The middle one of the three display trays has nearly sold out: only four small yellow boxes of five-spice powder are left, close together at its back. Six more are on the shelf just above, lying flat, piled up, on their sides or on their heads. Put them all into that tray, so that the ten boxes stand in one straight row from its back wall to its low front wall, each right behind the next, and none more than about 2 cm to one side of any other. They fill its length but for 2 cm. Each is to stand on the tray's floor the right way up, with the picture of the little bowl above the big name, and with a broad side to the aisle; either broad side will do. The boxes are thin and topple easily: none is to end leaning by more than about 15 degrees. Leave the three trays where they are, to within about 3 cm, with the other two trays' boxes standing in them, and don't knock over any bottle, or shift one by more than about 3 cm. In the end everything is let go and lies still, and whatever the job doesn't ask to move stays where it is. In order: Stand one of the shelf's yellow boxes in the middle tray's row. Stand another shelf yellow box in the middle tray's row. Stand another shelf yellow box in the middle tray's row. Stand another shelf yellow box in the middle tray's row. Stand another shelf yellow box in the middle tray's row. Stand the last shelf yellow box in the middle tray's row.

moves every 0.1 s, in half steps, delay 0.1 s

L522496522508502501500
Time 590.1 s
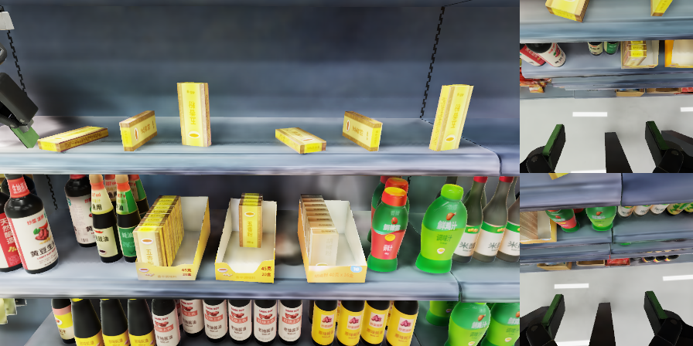C522 R609535357501588547600501497086e591490208 L407533359502588547600497500086e420490210

L543494541518502501500
L562494555522504502500
L577496562524504498500
L585494565526504496500
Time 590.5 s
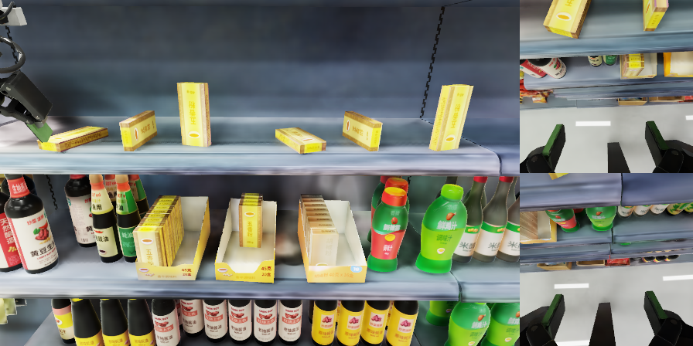C522 R609535357501588547600501497086e591490208 L411532365501584554600500498086e420489211

L587492567526504496500
L570496550520504496500
L570494550521504494500
L574492552525504494500
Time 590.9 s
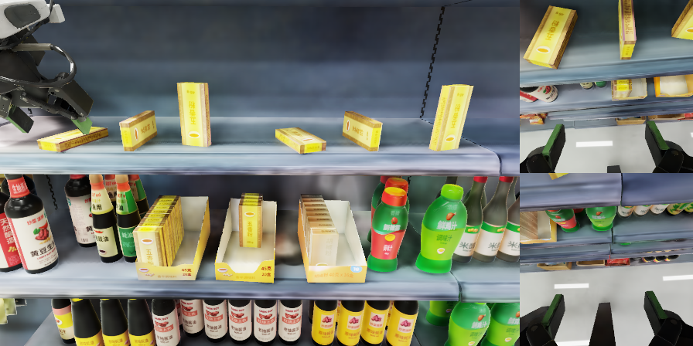C522 R609535357501588547600501497086e591490208 L421530374502576564600501496086e419485214

L584488557527506494500
L567496541521504494500
L569494542521506494500
L573488546525508492500
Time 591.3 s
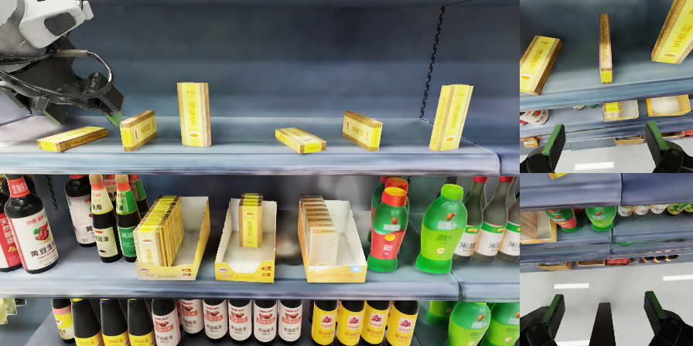C522 R609535357501588547600501497086e591490208 L430528382504568573600502493086e418481219

L582484551529510492500
L590482553529512490500
L592480551529514490500
L590480549527514490500
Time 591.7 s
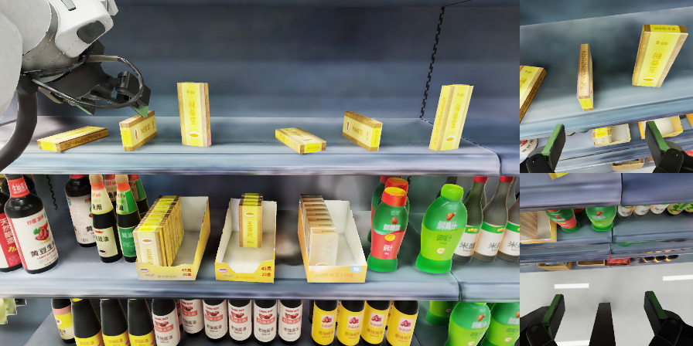C522 R609535357501588547600501497086e591490208 L440525389509555583599502488086e418476226

L569486538519510491500
L561486535517510491500
L556482532515508491500
L554482530515508491500
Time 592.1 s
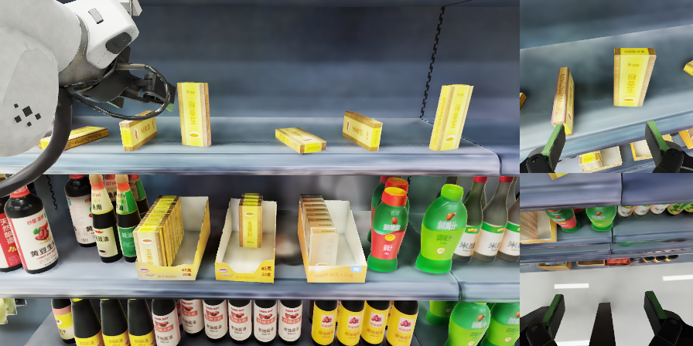C522 R609535357501588547600501497086e591490208 L450523394515545588598502482086e419471235

L548484528513508493500
L542488525511506493500
L536490521507504492500
L533490519506504494500
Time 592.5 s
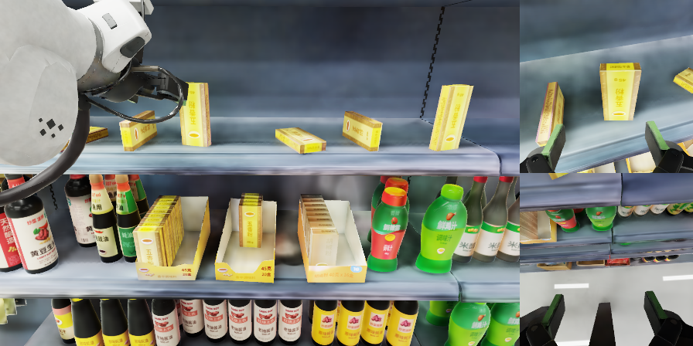C522 R609535357501588547600501497086e591490208 L455521398519539590598502478086e419468242

L531488516506504494500
L529488514506504494500
L529490514506504494500
L525492510504504494500
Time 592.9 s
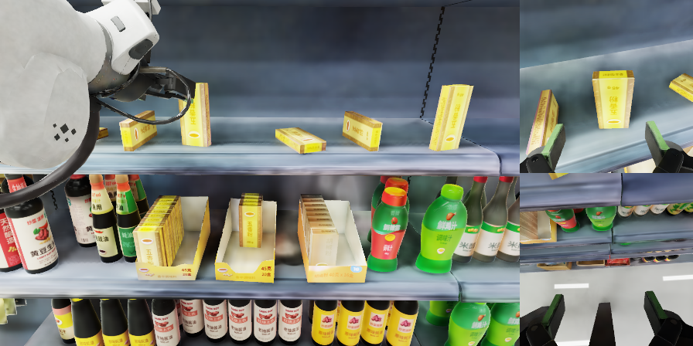C522 R609535357501588547600501497086e591490208 L458520400521536591597502476086e420467246

L521494508
L518494505
L514494503
L512492501
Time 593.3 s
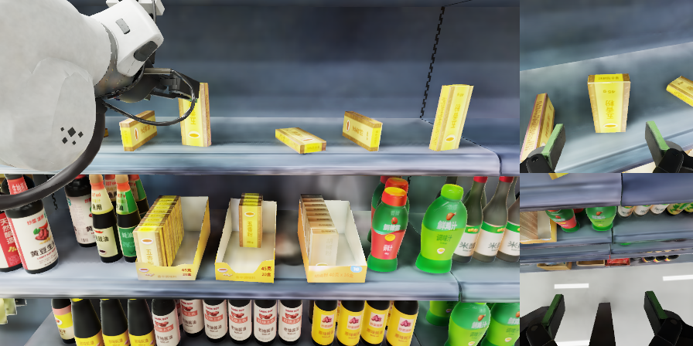C522 R609535357501588547600501497086e591490208 L459520401522535591597501476086e420466248

L510494501
L508494501
L506498500
L502498502
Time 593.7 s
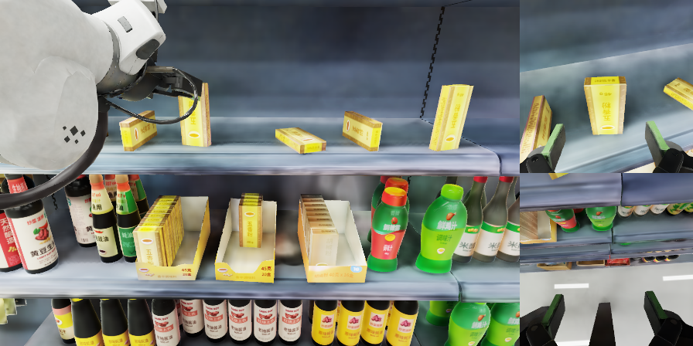C522 R609535357501588547600501497086e591490208 L461519401523534591597501475086e420466248

hold
hold
hold
hold
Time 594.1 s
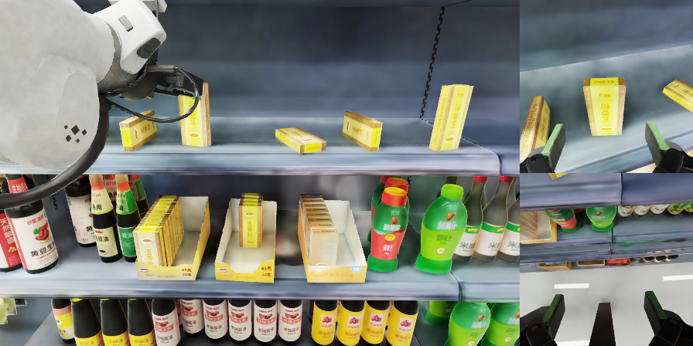C522 R609535357501588547600501497086e591490208 L461519401524534591597500475086e420466249

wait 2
L506506525
L513512545
L512512547
L514516555
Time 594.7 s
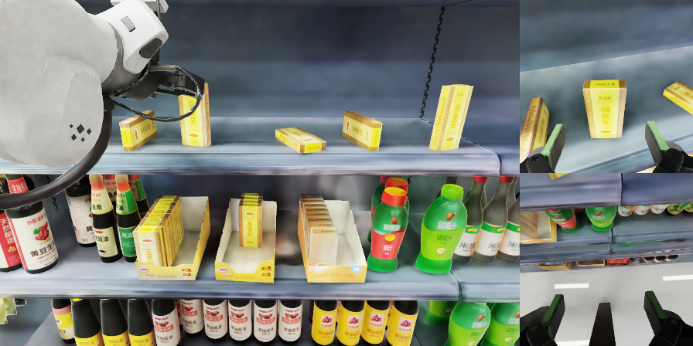C522 R609535357501588547600501497086e591490208 L462519403524534591597499475086e420465252

L512516555
L508514549
L507512545
L505510539
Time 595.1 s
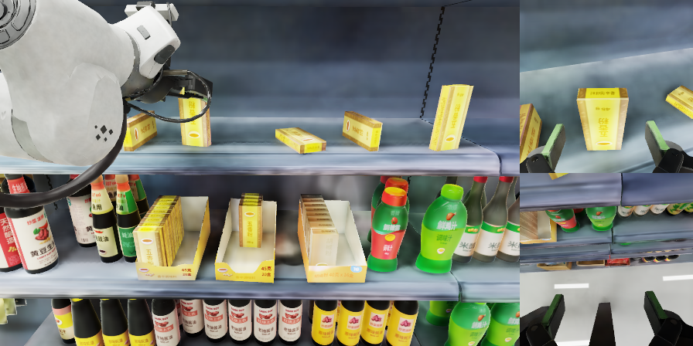C522 R609535357501588547600501497086e591490208 L464522410524534591597497475086e422464260

L503508534502502506500
L502506528502502506500
L500506524502502506500
L498506524502500506500
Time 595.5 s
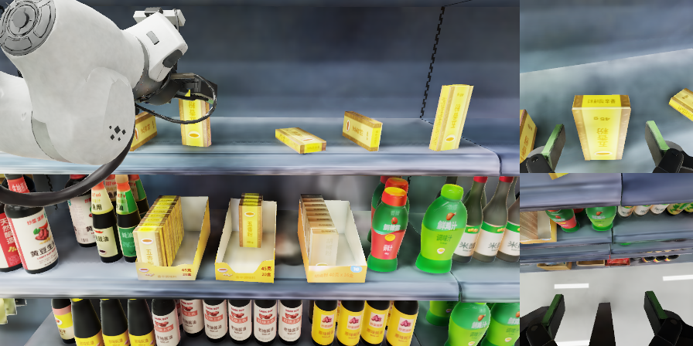C522 R609535357501588547600501497086e591490208 L465523414525535591597497475086e423463266

L496504522502500506500
L496504520
L497502516
L497502512
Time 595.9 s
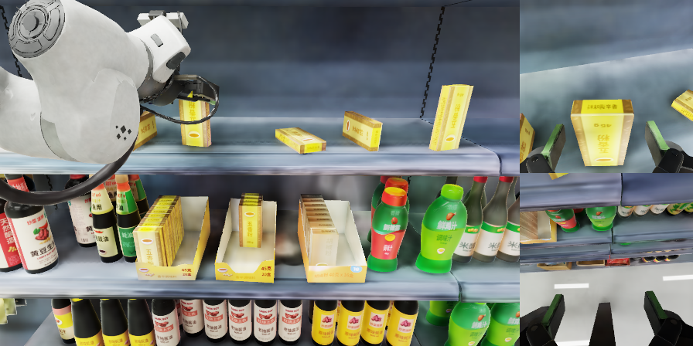C522 R609535357501588547600501497086e591490208 L466524416525535590597498474086e423463269

L495500508
L496500506
L494500504
L494500504504500504460
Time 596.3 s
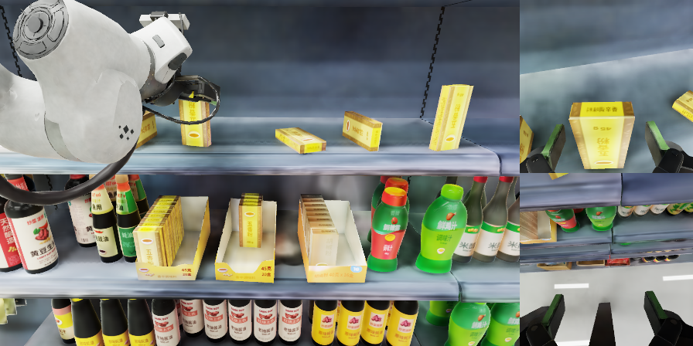C522 R609535357501588547600501497086e591490208 L466524417525535590597498474086e424463270

L494500504502500504460
L496500502502500502460
L498500500500500502470
L502500500500500500480
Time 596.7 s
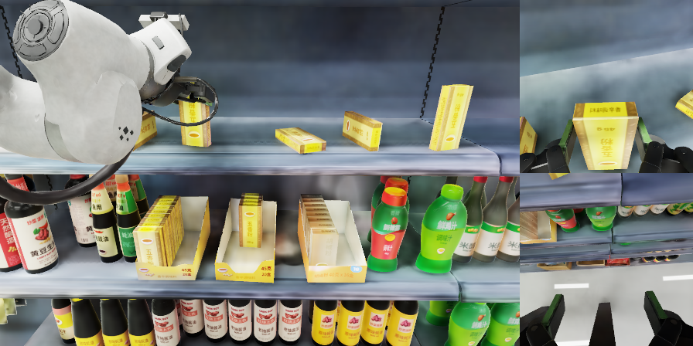C522 R609535357501588547600501497086e591490208 L465524417524534591597500475061e424463270

L502500500500500500486
L500500500500500500487
L500500500500500500487
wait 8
R482494505504490496500 L497484488
R463490509506480494500 L494470475
R445484514511470491500 L494456449488498495490
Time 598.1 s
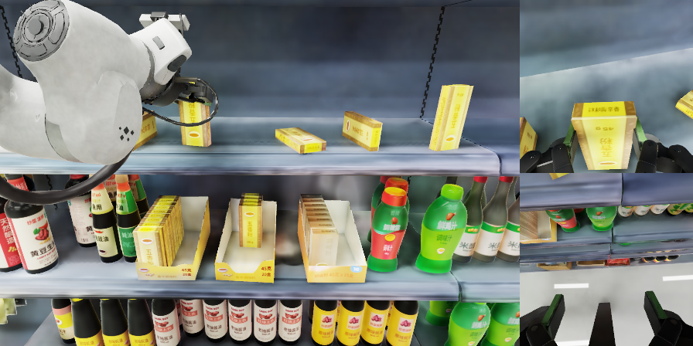C522 R608535357500588547600500498086e592490208 L465524417524534591597500474056e424463269

R434480517513466489500 L494448423477496490490
R445482512513470491500 L494454419475496488490
R443480512515468489500 L497454411469492482490
R439478513515464487500 L499468410464488475490
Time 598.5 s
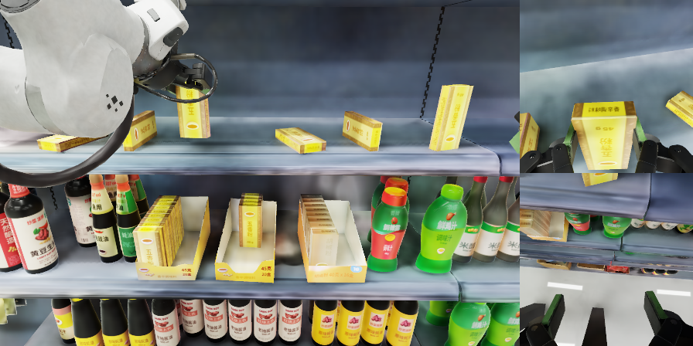C522 R600533360497586550599496513086e597490208 L465517412524541588597495476056e422464259

R429476514517460485500 L505482414460484467490
R421476514519458485500 L512486421463480461490
R419474514519456483500 L519494433465478457490
R417474512519454483500 L524500444467476455490
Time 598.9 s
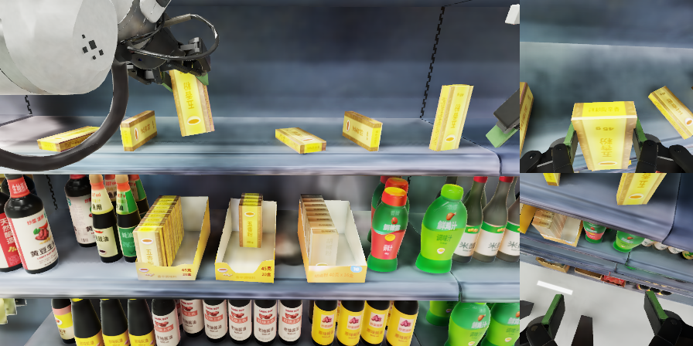C522 R590530362493583555595488530086e602491208 L467514402525552582596477486056e419467245

R419474512519454483500 L532506452469474455490
R419474512520454481500 L535510459471474456490
R419474512521454482500 L537510463473472456490
R419474512522454480500 L535510467473470456490
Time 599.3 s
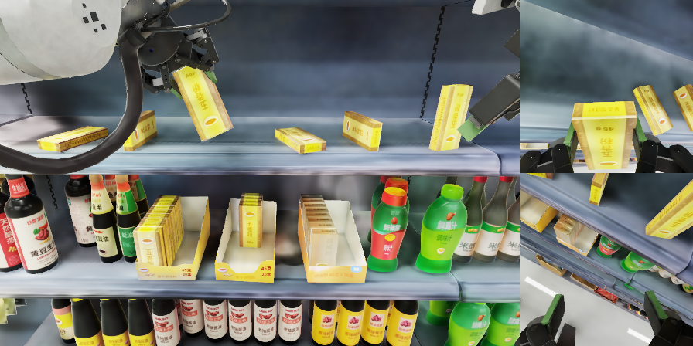C522 R578526364485579560584478549086e609491209 L472515397528557577590455501056e419469241

R419476514522454480500 L535510469473468456490
R417476514520454479500 L532510470475466456490
R417476516520454479500 L532508470475466458490
R415476515520454479500 L532508470475466458490
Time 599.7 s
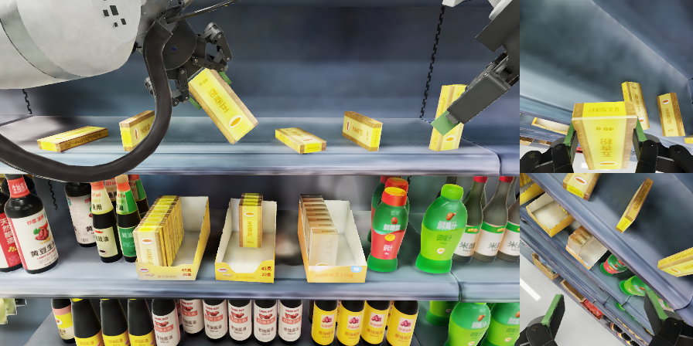C522 R566522365478574563569466564086e616490212 L479518393530560574576438519056e421469239

R414474517522456480500 L532508470475464460490
R414472517522456480500 L532506470475464460490
R414470517522456480500 L532504470475464460490
R414470517522456480500 L533504468475464460490
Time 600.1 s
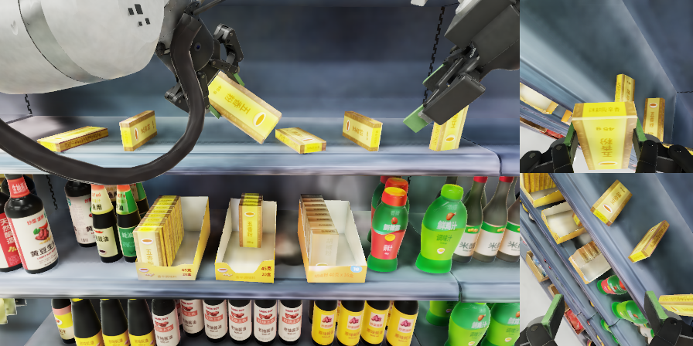C522 R553520366470570565550453573086e621488217 L486520389532562571557427538056e425470238

R414470517522456480500 L533502468475464460490
R414470517522456480500 L533502468475462462490
R418470518520458479500 L530500470477464464490
R426472518518462481500 L524498474478466468490
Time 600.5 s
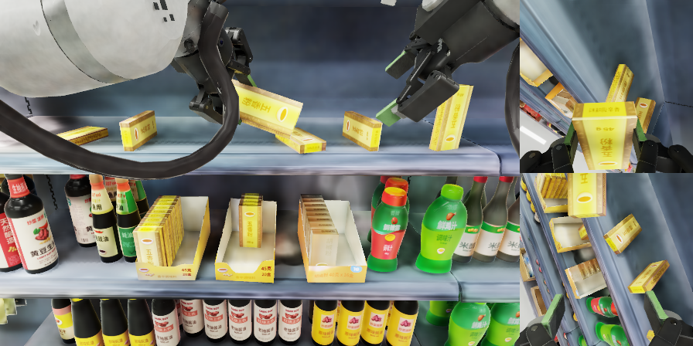C522 R541516366463566565529442576086e625484224 L493522386534564569534424555056e428471236

R436476517515468485500 L518498477482472475490
R457482517511478489500 L505496484487478483490
R465484515511482491500 L501494486489482487490
R469484514511484493500 L499494488491482487490
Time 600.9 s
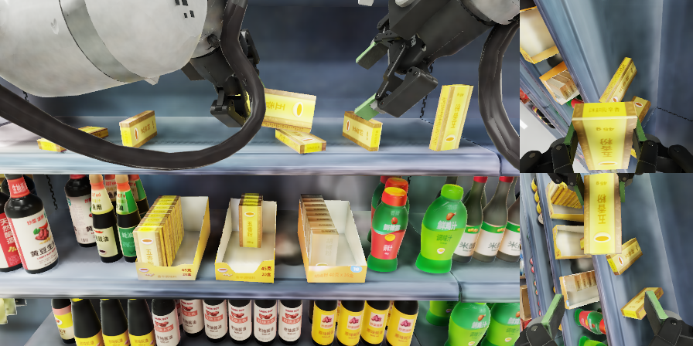C522 R533514367458565563514436575086e627481231 L498523383534566567518425564056e431472235

R471484512511484493500 L501494488491484489490
R471484512508486495500 L501494488493486489490
R473484512508486495500 L499494488493486491490
R473484512508488495500 L499494488493486491490
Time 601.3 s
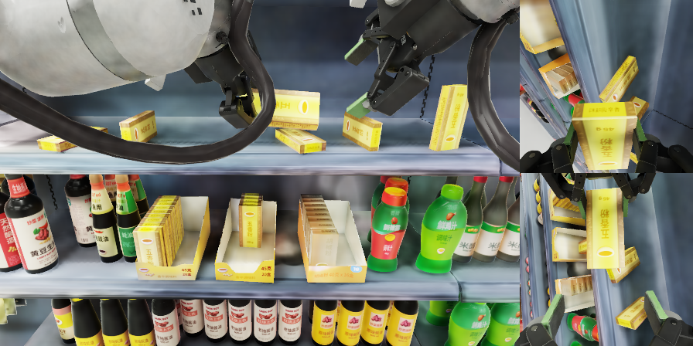C522 R529513367456564563508433573085e627479233 L500523382535566566510427568056e432473234

R475486512508488495500 L497494488493486491490
R477486510506488494500 L497494490494488494490
R483488511506492496500 L493492491496490496490
R489488511504494498500 L490492493498492498490
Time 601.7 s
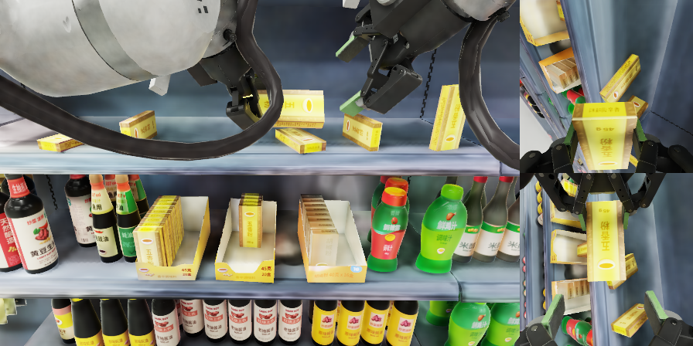C522 R526512367454563563503431572086e627478235 L501523381535567566504429570056e432473233

R493490510 L488492495498494500490
R493490510 L486492495498494500490
R493490510 L486492495498494500490
R493490508 L488492495
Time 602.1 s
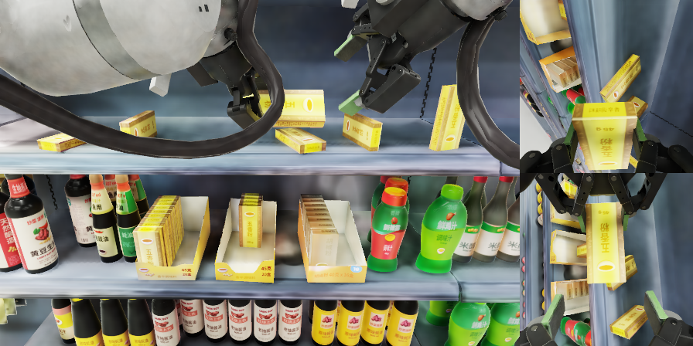C522 R526512368454563562502430572086e627478236 L501523381535567565503430571056e433473233

R493492508 L492494495
R496496506 L496498498
R498498504
L498504502
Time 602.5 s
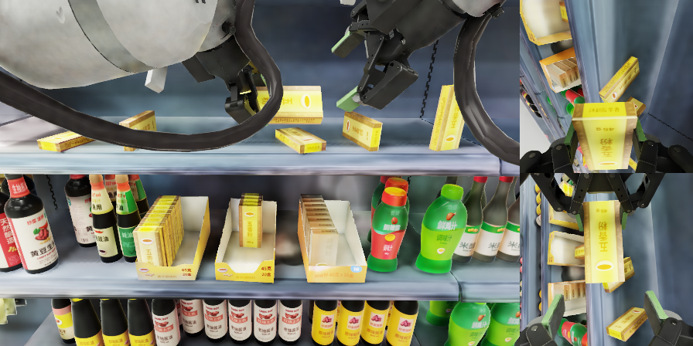C522 R525511368453563563501430571086e627477237 L500522380534567566501430571056e433475231

L498504502
L498504502
L500504502
L500504500
L500504500
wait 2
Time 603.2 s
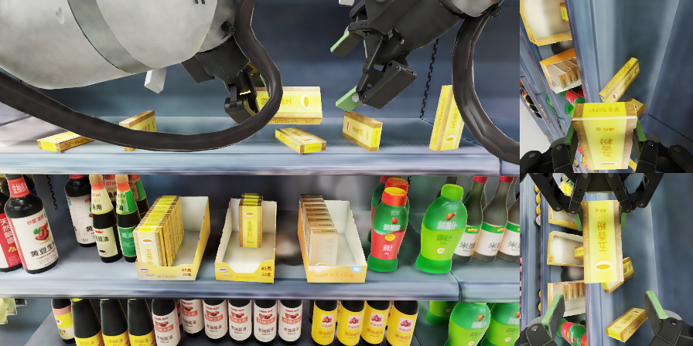C522 R525511369453563563501430571086e627477237 L500522380534567566501430571056e434475231

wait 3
R485516513
R472532528500500498500
R463544539
R458554545500500498500
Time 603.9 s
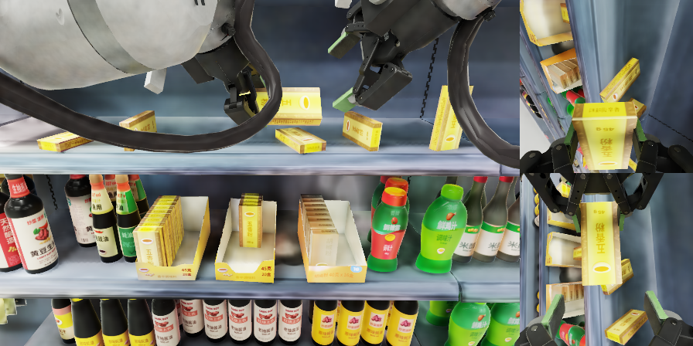C522 R524512370453562563501429570086e625476239 L500522380533567566501430571056e434475231

R462548545
R467542542
R475530536
R482522531
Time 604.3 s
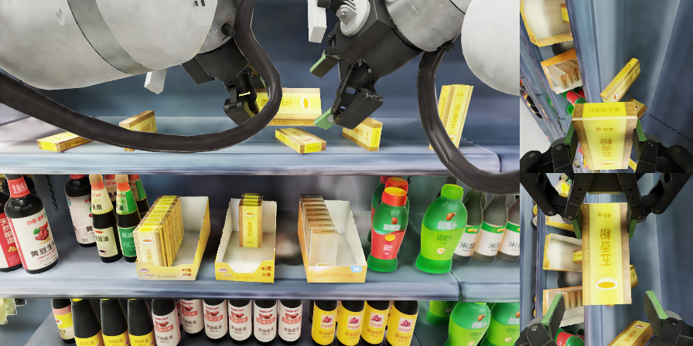C522 R518519375453562563499429570086e619471246 L500522380533568566501430571056e434475231

R488514525
R490508519
R495504514
R497502512
